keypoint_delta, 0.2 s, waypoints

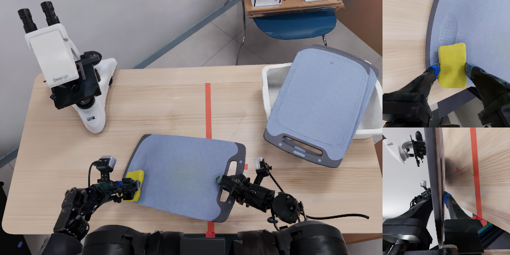R 28 852 214, -79 41 46, 38 91 -16, 7. L -238 932 225, 41 82 39, 91 -41 -9, 51. Camera 994, -5 91 40, 100 6 0

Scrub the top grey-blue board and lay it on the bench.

R500500500503506499497494501 L485485500461516508535482501
